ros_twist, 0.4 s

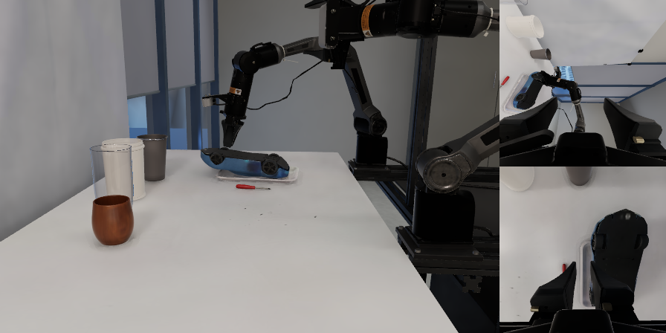R 423 -123 118, 21 0 -98, -6 -100 -1, 23. L 218 127 397, 73 -69 -3, -1 -5 100, 83. Camera 273 1023 321, 8 -97 -23, -100 -8 0

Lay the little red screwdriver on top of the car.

right_twist: {linear: {x: -0.079, y: 0.107, z: -0.035}, angular: {x: 0.07, y: 0.11, z: 0.01}}
right_gripper: {position: 0.023}
left_twist: {linear: {x: 0.000, y: 0.000, z: 0.000}, angular: {x: 0.00, y: 0.00, z: 0.00}}
left_gripper: {position: 0.084}
